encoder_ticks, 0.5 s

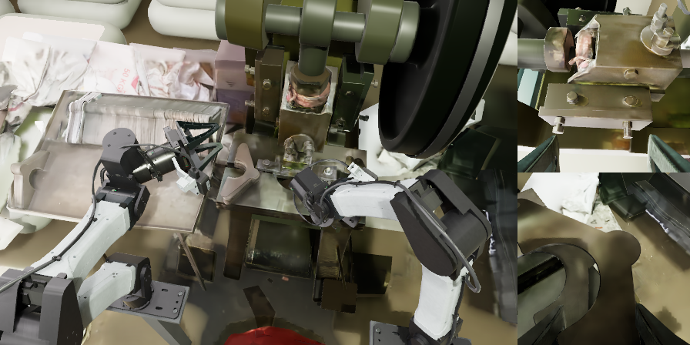R joints 48 109 58 -31 54 78, 323 -157 45, 65 -49 -58, -57 -82 4, 44. L joints 0 49 23 29 52 86, 271 178 271, 61 -79 3, -1 -5 -100, 57. Camera -204 -2 874, 56 10 -82, 18 -98 0
2591,3290,2710,1691,2664,2930,44,2045,2608,2305,2377,2638,3028,57

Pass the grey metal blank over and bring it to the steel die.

2574,3358,2742,1795,2661,2879,0,2045,2608,2305,2377,2638,3028,57
